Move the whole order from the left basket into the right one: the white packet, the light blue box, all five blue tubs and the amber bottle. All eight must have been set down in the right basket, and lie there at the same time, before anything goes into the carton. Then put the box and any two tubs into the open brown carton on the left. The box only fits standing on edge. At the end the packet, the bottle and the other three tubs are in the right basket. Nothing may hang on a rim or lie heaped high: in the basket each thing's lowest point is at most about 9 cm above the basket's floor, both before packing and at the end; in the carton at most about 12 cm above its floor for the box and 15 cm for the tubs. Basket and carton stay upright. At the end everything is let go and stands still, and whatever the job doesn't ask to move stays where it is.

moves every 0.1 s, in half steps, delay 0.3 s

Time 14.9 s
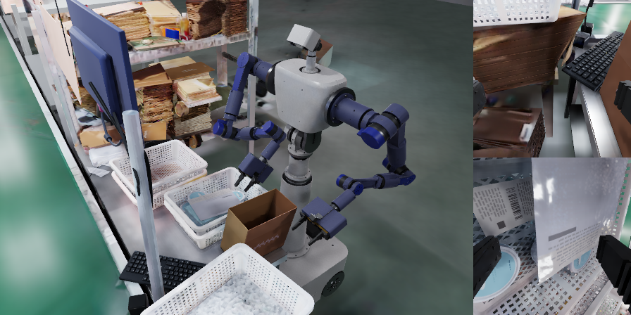C534 R501753556438569463437428471055e494729645 L557739475421535449446500584082e685734561

R472532484
R484518492500500500479
R496504499500500500480
R500500500500500500490
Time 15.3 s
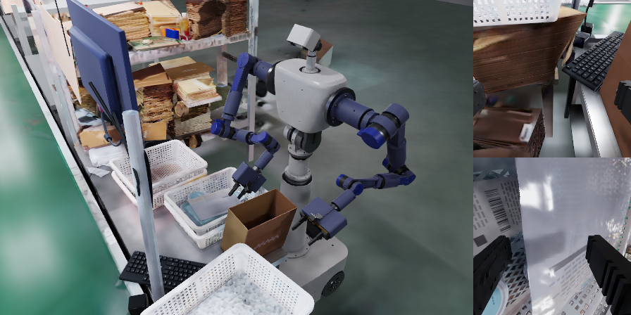C534 R494761552437568462438427472047e492731649 L557739475421535449446500584082e685734561

hold
hold
hold
R500474500500500500480
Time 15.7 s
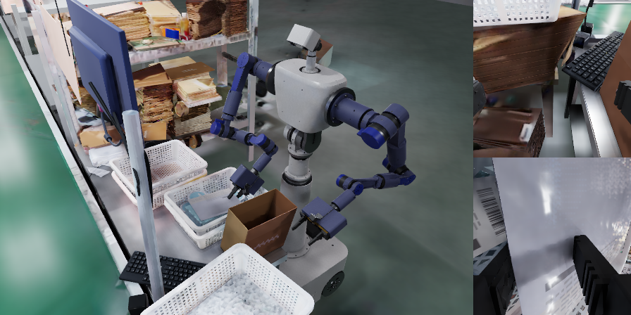C534 R493762552437568463438427472030e491731649 L557739475421535449446500584082e685734561

R499446502
R493424500498500499475
R483408496498500499479
R466398489500500500483
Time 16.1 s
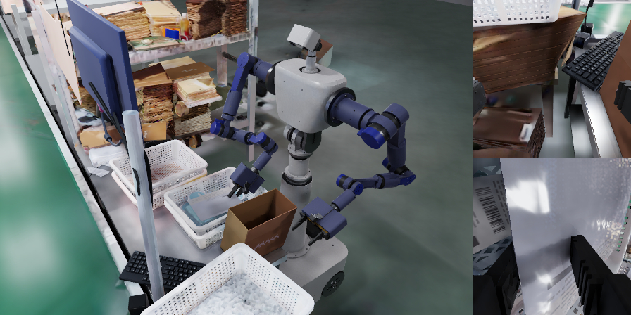C534 R493756552437568462438426472022e490730648 L557739475421535449446500584082e685734561

R456394483500500500487
R451388491499500502491
R446386502499500502494
R461412515
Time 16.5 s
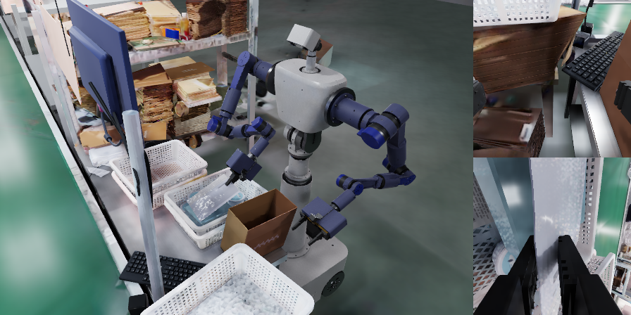C534 R487736550437568462438427472007e486723642 L557739475421535449446500584082e685734561

R477432523
R491464513
R496490502
hold
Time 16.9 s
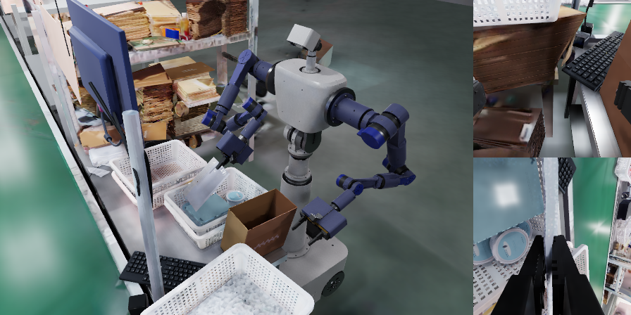C534 R479716553437568463438427471003e481716637 L557739475421535449446500584082e685734561

hold
R476496515
R451492530501498498498
R422486549503496499498
R401480561503494499498
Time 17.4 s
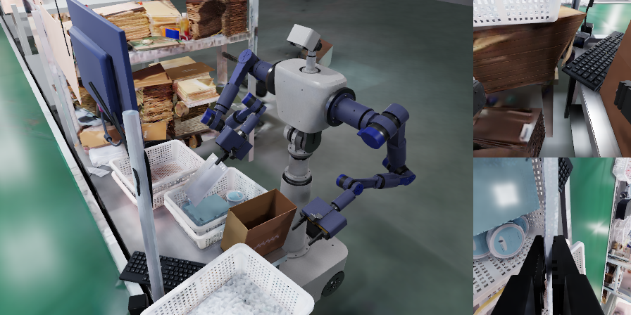C534 R477714554437568462438427471003e477715639 L557739475421535449446500584082e685734561

R390482566503494499498
R389482568503496499498
R389480568503496499498
R389482568504496501498
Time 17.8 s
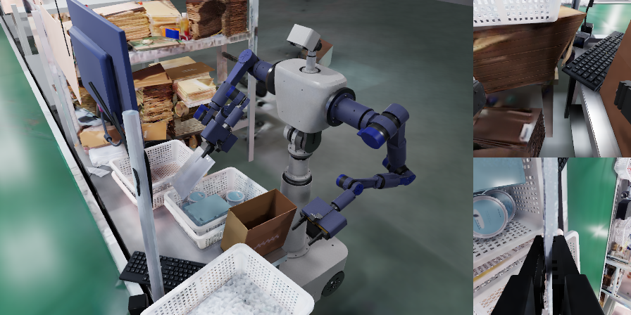C534 R457711566439569461439428467003e466715651 L557739475421535449446500584082e685734561

R389482568503494499498
R392480567503494499498
R392488567502496501498
R392498567503496499498
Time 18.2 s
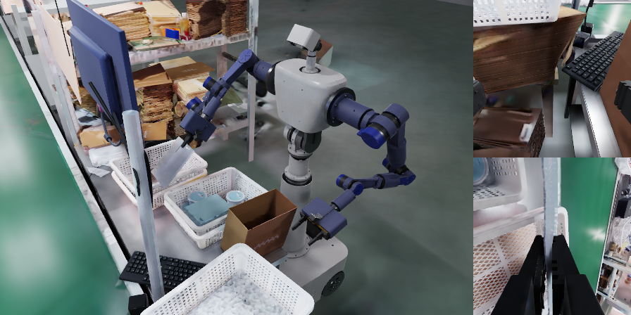C534 R431705582442570459441429462003e453714671 L557739475421535449446500584082e685734561

R403526562504496501498
R416550554504496501498
R445578535503496499498
R471596522501496498498
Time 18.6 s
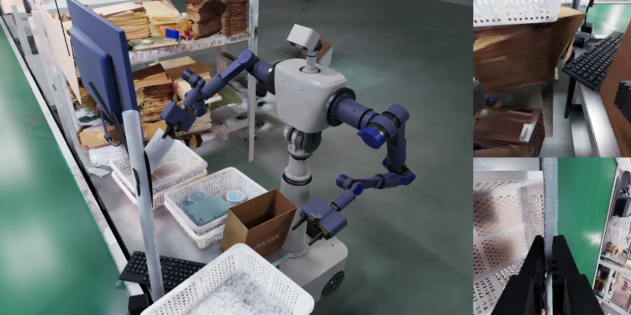C534 R412705593443570458443429459003e448714687 L557739475421535449446500584082e685734561

R488602511
R497602505503498499498
R502600504
R507600504503498499498
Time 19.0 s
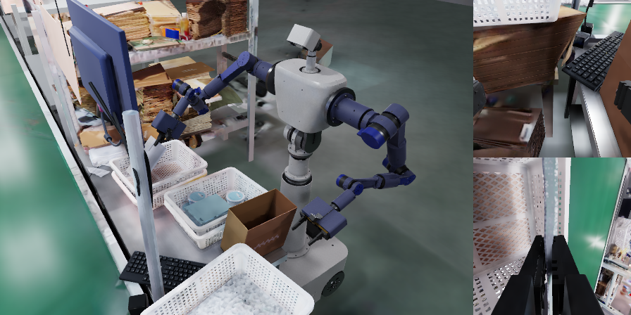C534 R404727598444571457444430456003e453721702 L557739475421535449446500584082e685734561

R522598517505498496498
R533590530504498493498
R535586531507500490498
R537590532511500488500
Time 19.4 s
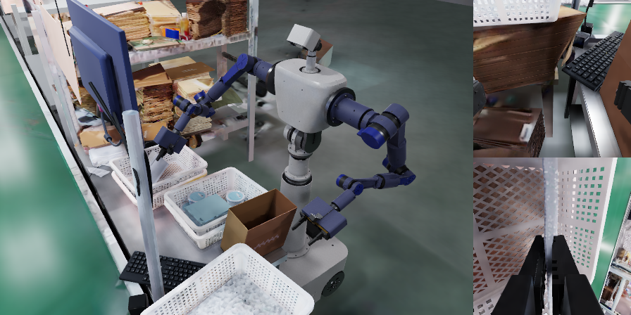C534 R405745600446573458444431454004e459727708 L557739475421535449446500584082e685734561

R528586523511500488492
R519584518512500486489
R510568514508500491486
R506552506503500495484
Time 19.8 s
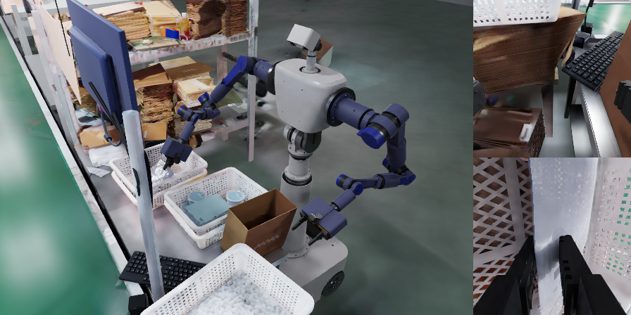C534 R412763605451578462440438450015e465731714 L557739475421535449446500584082e685734561

R503516502502500497540
R503482502501500498540
R502484501500500500540
R500496500500500500538
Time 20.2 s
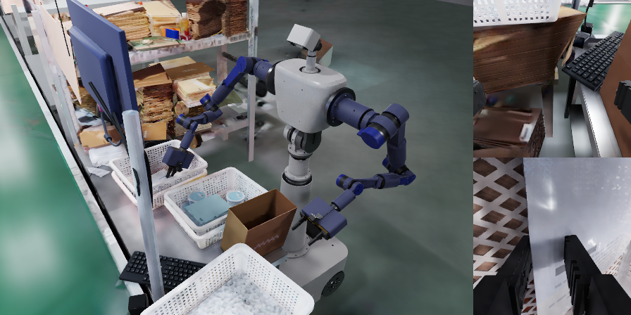C534 R414774607456583466436444447027e467733715 L557739475421535449446500584082e685734561

R500500500500500500522
R498500499500500500506
hold
hold
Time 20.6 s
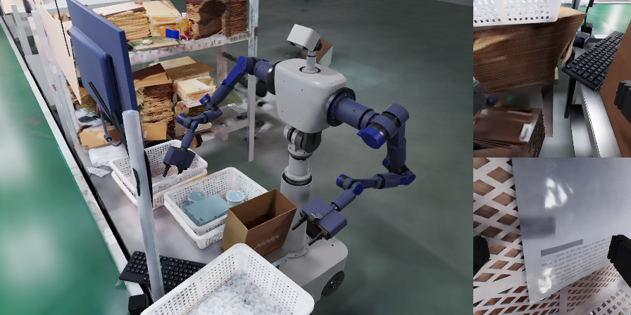C534 R415773607456583466436444447082e467733714 L557739475421535449446500584082e685734561

hold
R505472503
R508446506
R521418502
R534400496499502502500
R553402478497500505500
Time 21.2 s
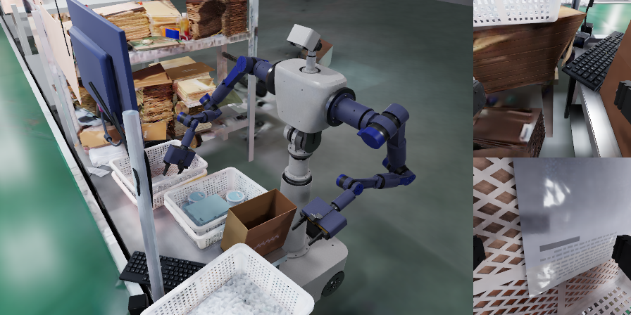C534 R417765608457583466436445446082e465731712 L557739475421535449446500584082e685734561

R569412462496500507500
R582438446494500506500
R591456433494500506500
R592474427494500506500
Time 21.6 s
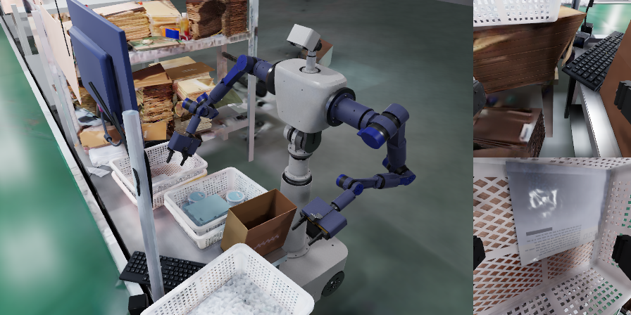C534 R426747604454582465437442448082e463731705 L557739475421535449446500584082e685734561

R596486425493500507500
R597490423493500507500
R597490423493500507500
R599490424494500506500
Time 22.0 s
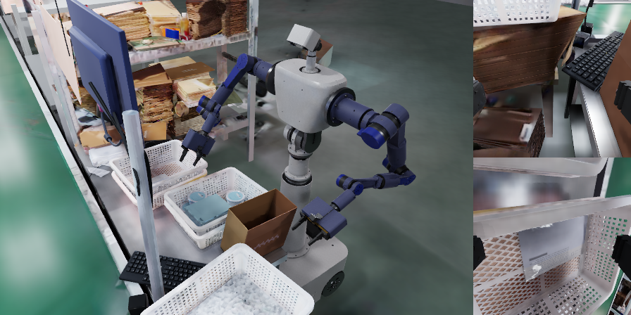C534 R445741590449577462439437452082e469734687 L557739475421535449446500584082e685734561

R597488423494500506500
R597490423493500507500
R597494423494500508500
R593500425494500508500
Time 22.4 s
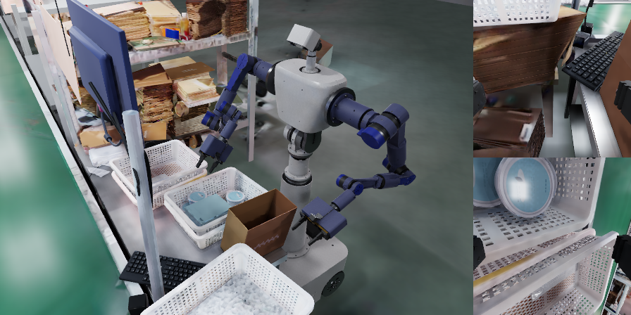C534 R466739574445573459442432456082e480736670 L557739475421535449446500584082e685734561

R595506427494500506500
R568524449
R540538469498498503500
R518526488
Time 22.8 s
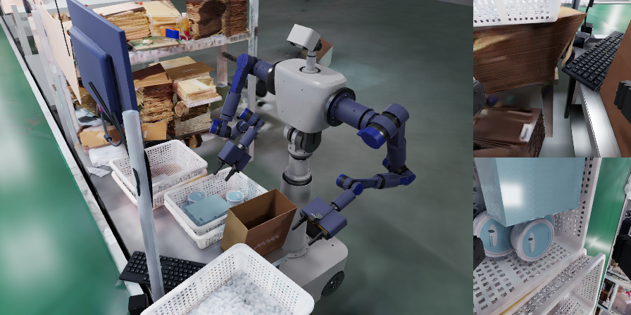C534 R486739558441568456446426459082e492736657 L557739475421535449446500584082e685734561

R504506498
hold
hold
R496518485494500506500
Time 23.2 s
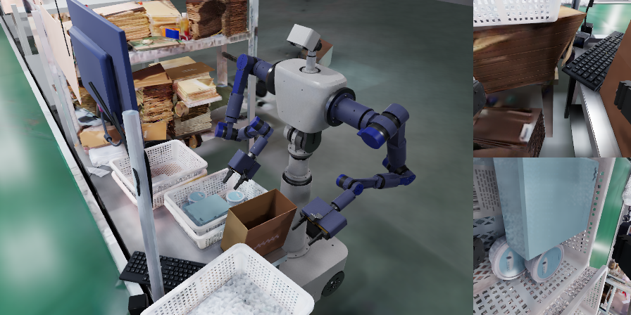C534 R491744554440567455447425459082e497737655 L557739475421535449446500584082e685734561

R488538471488500514500
R487556465488500518500
R485560461486500522500
R491564474489500517500
R494566487491498513500
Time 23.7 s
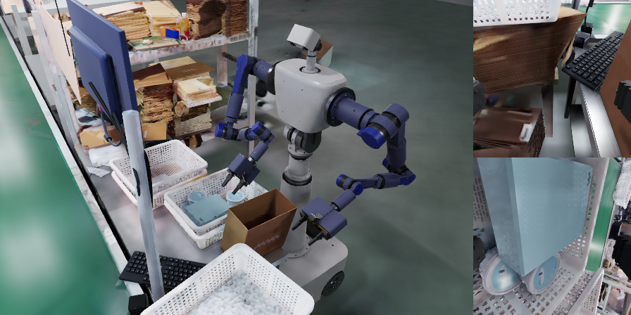C534 R489750549435558450453418466082e497738657 L557739475421535449446500584082e685734561

R494556491492498512500
R492550494496500509500
R485528490493500510500
R480506484492500512500
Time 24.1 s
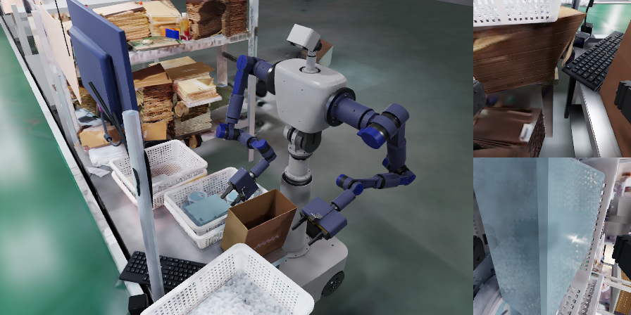C534 R487763544429546446463411473082e499740660 L557739475421535449446500584082e685734561

R478490483492500512500
R480482484492500512500
R483474489493500510500
R487466491494500508500
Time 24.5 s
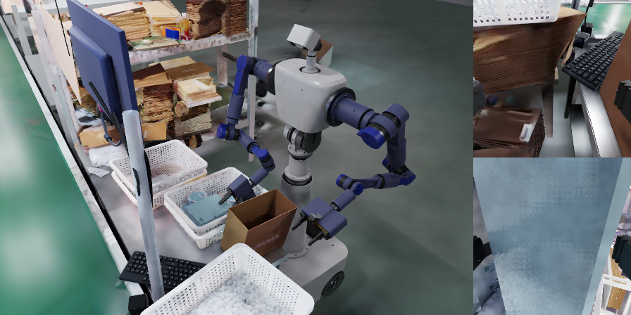C534 R483767542426538444470407477082e499741661 L557739475421535449446500584082e685734561

R490462493496500507500
R492464494497500505500
R496480495498500503460
R499494497500500500460
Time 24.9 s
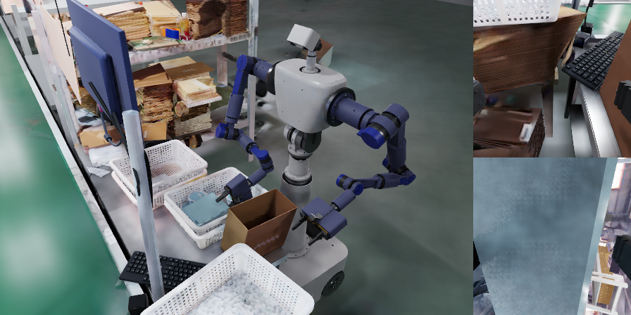C534 R480761540424531443476405481082e497740660 L557739475421535449446500584082e685734561

R500498500500500500460
R500500500500500500460
R500500500500500500460
R497498501500500500460
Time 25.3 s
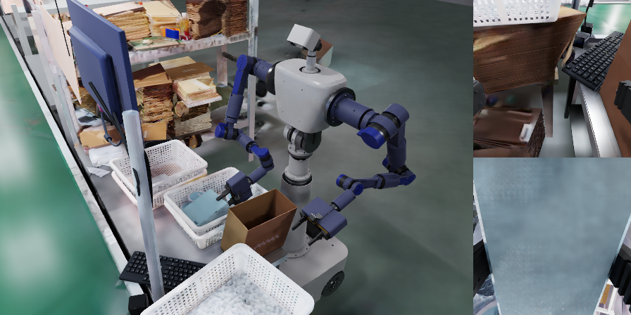C534 R480758540424530442477404482062e497739659 L557739475421535449446500584082e685734561

R498498499
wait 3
R505474503503500495490
R510446507507500490490
R511420509508500488490
R510404514509500487490
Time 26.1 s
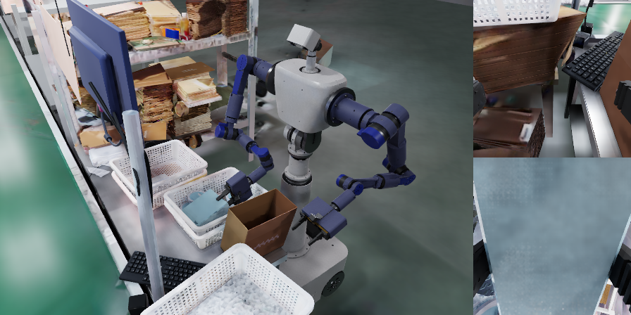C534 R481756540424532443475405480062e497739659 L557739475421535449446500584082e685734561

R502394518505500489490
R493388522502500494490
R469394535500506493490
R451402544498512489490
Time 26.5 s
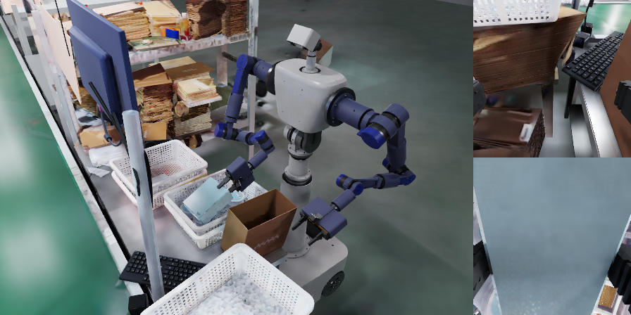C534 R482734544428542445467409474061e495736654 L557739475421535449446500584082e685734561

R425426554495522479490
R407450560493530471490
R400472563492534468490
R397482563493536467490
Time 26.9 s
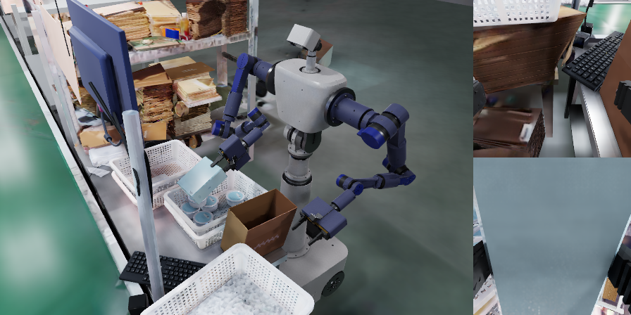C534 R472716552427548451456412479061e493733650 L557739475421535449446500584082e685734561

R394488564495538465490
R396492562493538467490
R396492562492538466490
R396492562492538466490
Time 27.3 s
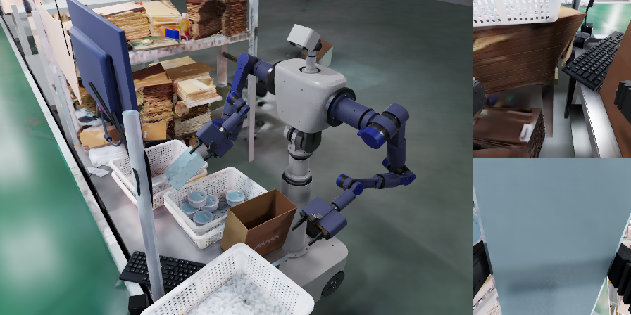C534 R449712566430564469433426498061e491729646 L557739475421535449446500584082e685734561

R396490562492538466490
R396490562492538466490
R397492561493538467490
R396492562492538466490e456434465
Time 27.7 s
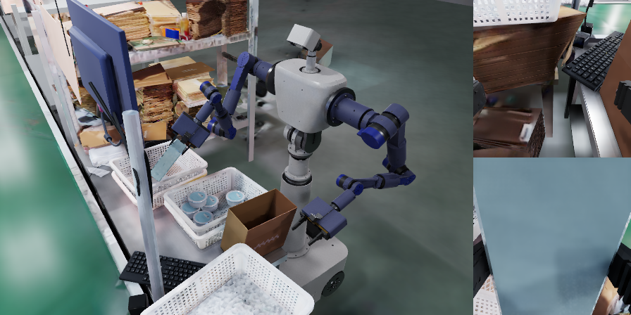C534 R427710580442580484419446523061e485722640 L557739475421535449446500584082e685734561

R396490562492538466490e451424469
R397490561492538466490
R396494562492538466490
R393500563492538466490
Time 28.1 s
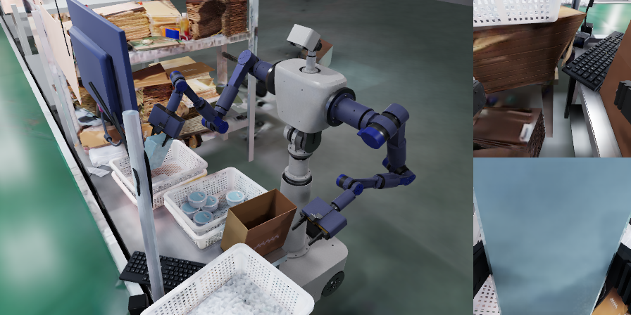C534 R401709595464593494419473553061e472706635 L557739475421535449446500584082e685734561

R402528560494532469490
R410550558495530472490
R443584541497518483490
R473610525497506493490
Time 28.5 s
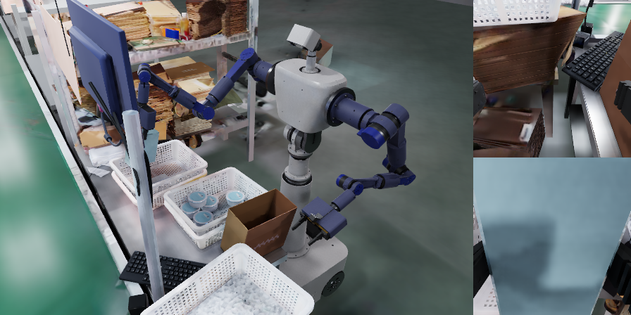C534 R379713608487599497433493574061e459693637 L557739475421535449446500584082e685734561

R488606514
R496596507
R496566502
R500542500
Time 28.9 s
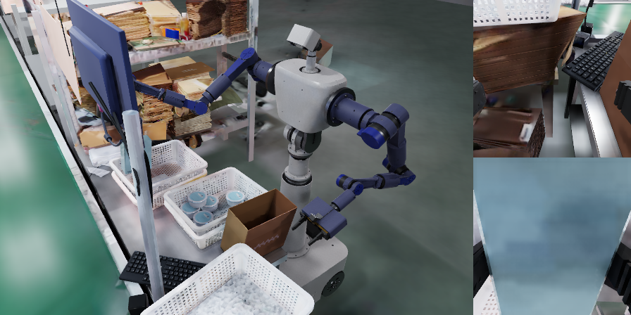C534 R373731613492600496437498577061e454692641 L557739475421535449446500584082e685734561

R501518498500500500522
R500504500500500500522
R500502500500500500517
hold
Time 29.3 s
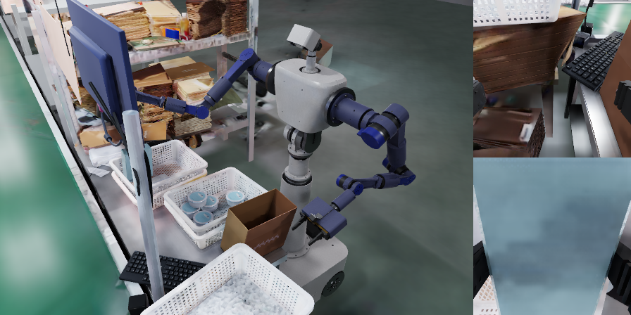C534 R372740613491599495437498578073e456698643 L557739475421535449446500584082e685734561

hold
hold
hold
hold
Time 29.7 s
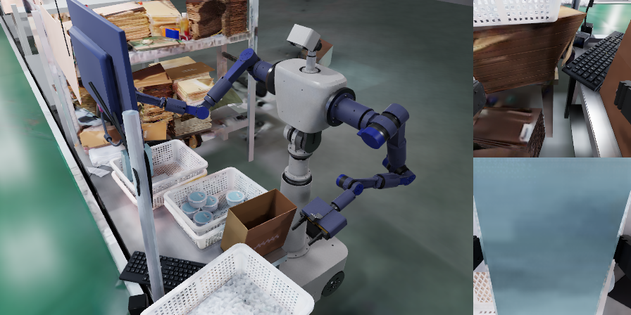C534 R372740613491599495437498578082e456697642 L557739475421535449446500584082e685734561

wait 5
R503474499
R506448502
R532450473501492498500
R558460445501484498500
R579490433503476499500
R590516430504472498500
R593526430505470496500
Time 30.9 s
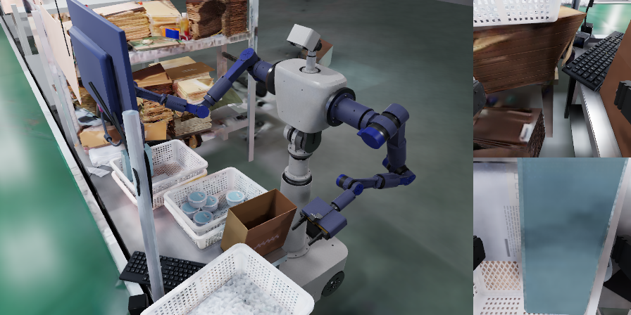C534 R378731608493600495433499574082e459697639 L557739475421535449446500584082e685734561

R593528430504468498500
R593528430502468497500
R593530430502468497500
R593528430504468498500
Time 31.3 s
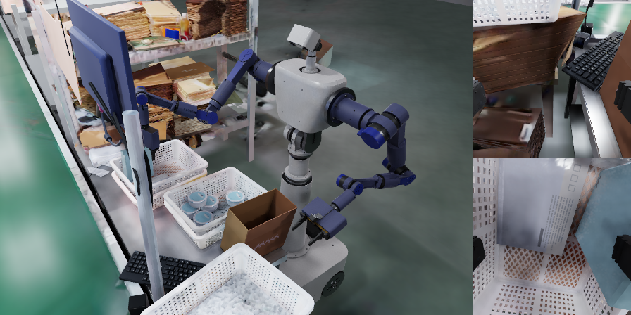C534 R400736592495600497416498555082e471703632 L557739475421535449446500584082e685734561

R593528430505470496500
R592528432504470498500
R593528430502468497500
R593528430502468497500
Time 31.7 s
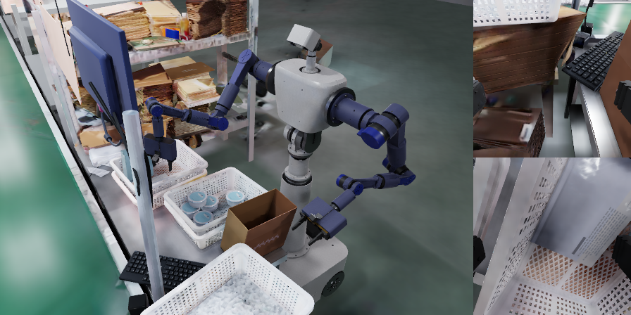C534 R420742576498600499406498533082e482707627 L557739475421535449446500584082e685734561

R595528431504468498500
R593528433504468498500
R591526433504468498500
R570520446502476497500e512488489
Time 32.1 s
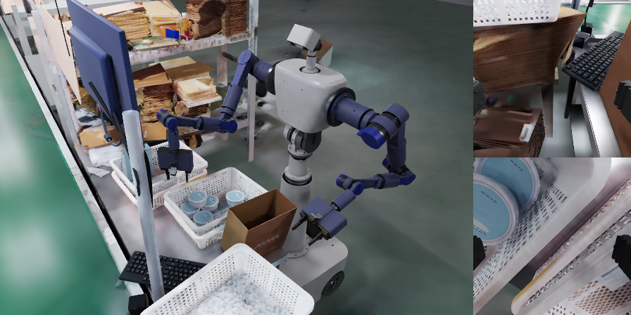C534 R440748561499600501400499510082e491707623 L557739475421535449446500584082e685734561

R553516461502482497500e501490496
R525508481503490499500
R506500494
hold
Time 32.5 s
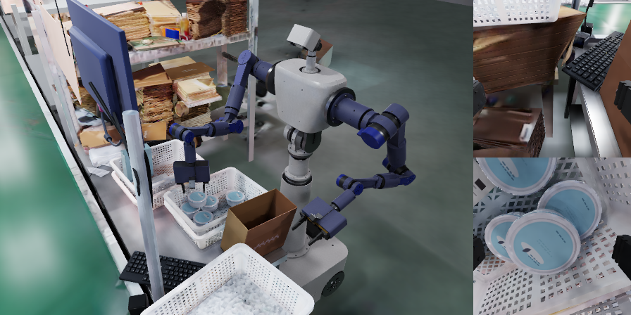C534 R454753552501600504400502493082e496705621 L557739475421535449446500584082e685734561

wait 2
R502528497501500503500
R503558495499500504500
R503570499
R501566503
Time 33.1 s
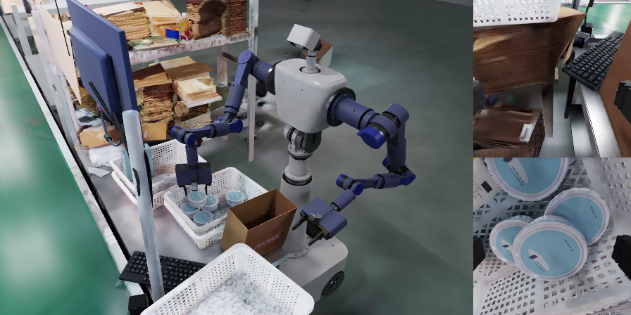C534 R454756550500600503400500492082e496706621 L557739475421535449446500584082e685734561

R499548519
R498532532e497544534
R498518532e492538533
R497508529
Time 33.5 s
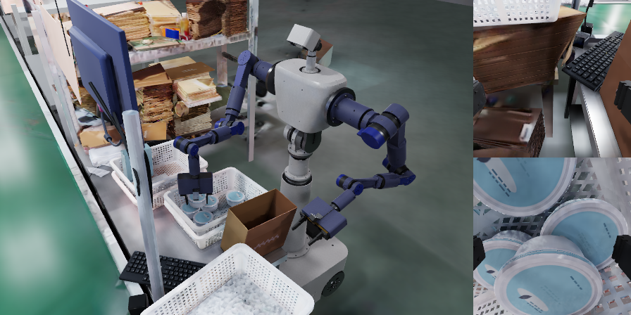C534 R455768552499600503400499492082e497711624 L557739475421535449446500584082e685734561

R497502522
R499502516
R500502507499500502482
R499500502499500502482
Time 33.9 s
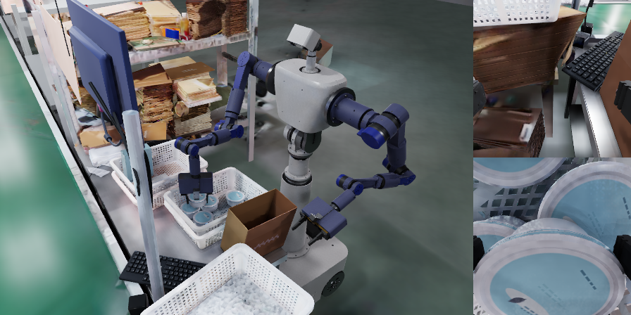C534 R454770557499600503400499492082e497716628 L557739475421535449446500584082e685734561

R500500500500500500484
R502500501500500500484
R500500500500500500484
hold
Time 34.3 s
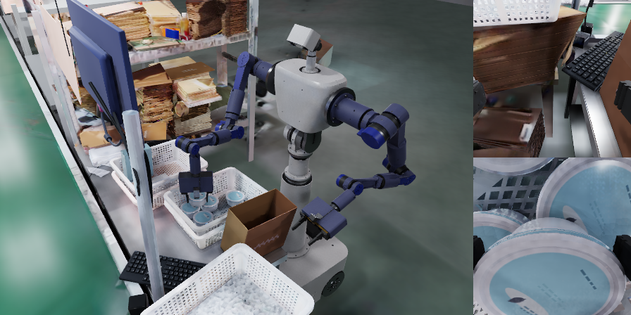C534 R454770558499600503400499492081e497718629 L557739475421535449446500584082e685734561

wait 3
R501472503
R499446504
R499412504
R499388504
R482398534502502501490
R465418566
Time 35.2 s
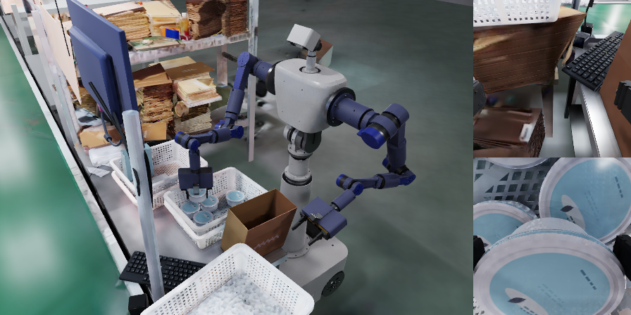C534 R454760560499600504400499492081e495716629 L557739475421535449446500584082e685734561

R451454587501504503490
R444484605501506503490
R442500608501506503490
R441512610502506504490
